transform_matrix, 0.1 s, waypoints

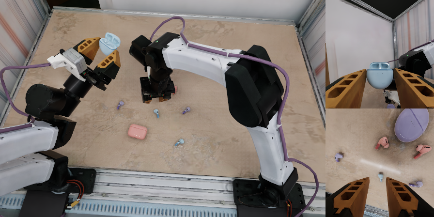R 274 49 53, -2 12 -99, 25 -96 -12, 33. L 267 165 294, 73 -55 40, -58 -81 -5, 49. Camera -125 8 716, 48 1 -87, 6 -100 2
right matrix: 0.967 0.253 -0.021 0.274 0.254 -0.960 0.117 0.049 0.009 -0.118 -0.993 0.053; gripper: 0.033
left matrix: -0.354 -0.582 0.732 0.267 0.197 -0.811 -0.550 0.165 0.914 -0.050 0.402 0.294; gripper: 0.049

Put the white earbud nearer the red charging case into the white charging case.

right matrix: 0.955 0.295 -0.040 0.260 0.296 -0.955 0.023 0.039 -0.031 -0.034 -0.999 0.051
left matrix: -0.356 -0.582 0.731 0.267 0.193 -0.811 -0.551 0.165 0.914 -0.055 0.401 0.294; gripper: 0.044
